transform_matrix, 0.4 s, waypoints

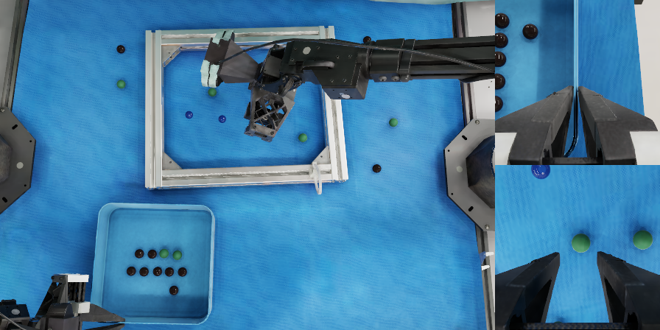R 111 -30 48, 5 19 -98, 97 -25 0, 28. L -258 193 62, 0 -73 -68, -100 0 0, 3. Camera -159 11 791, 21 -3 -98, 2 -100 3
right matrix: 0.246 0.968 0.048 0.111 0.949 -0.251 0.189 -0.030 0.195 -0.001 -0.981 0.048; gripper: 0.028
left matrix: -0.002 -1.000 0.003 -0.258 -0.681 -0.001 -0.732 0.193 0.732 -0.004 -0.681 0.062; gripper: 0.003

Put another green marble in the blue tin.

right matrix: 0.254 0.966 0.047 0.115 0.948 -0.258 0.183 -0.027 0.189 -0.002 -0.982 0.016
left matrix: -0.004 -1.000 0.003 -0.258 -0.681 0.000 -0.732 0.193 0.732 -0.005 -0.681 0.062; gripper: 0.000
